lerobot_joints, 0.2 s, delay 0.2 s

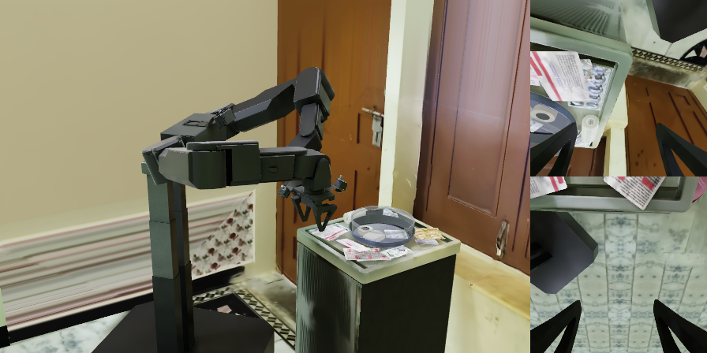R joints -112 48 112 -99 -104 3 83, 548 -234 130, 0 0 -100, 77 -64 0, 72. L joints 114 -3 -115 94 98 -34 -80, 484 -13 102, 13 28 -95, -89 45 1, 78. Torso joints 140. Base. Camera 866 -1694 804, -28 90 -34, 95 30 0
{"right_j1.pos": -112.2, "right_j2.pos": 48.0, "right_j3.pos": 111.6, "right_j4.pos": -99.0, "right_j5.pos": -103.6, "right_j6.pos": 2.6, "right_j7.pos": 82.9, "right_grip.pos": 72, "left_j1.pos": 114.1, "left_j2.pos": -3.1, "left_j3.pos": -115.5, "left_j4.pos": 93.9, "left_j5.pos": 98.4, "left_j6.pos": -33.5, "left_j7.pos": -79.7, "left_grip.pos": 78, "t1.pos": 140.0, "forward.pos": 0.0, "left.pos": 0.0, "turn_left.pos": 0.0}

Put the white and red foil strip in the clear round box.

{"right_j1.pos": -112.2, "right_j2.pos": 48.0, "right_j3.pos": 111.6, "right_j4.pos": -99.0, "right_j5.pos": -103.6, "right_j6.pos": 2.6, "right_j7.pos": 82.9, "right_grip.pos": 73, "left_j1.pos": 114.1, "left_j2.pos": -3.1, "left_j3.pos": -115.5, "left_j4.pos": 93.9, "left_j5.pos": 98.4, "left_j6.pos": -33.5, "left_j7.pos": -79.7, "left_grip.pos": 78, "t1.pos": 140.0, "forward.pos": 19.2, "left.pos": -3.9, "turn_left.pos": 0.0}
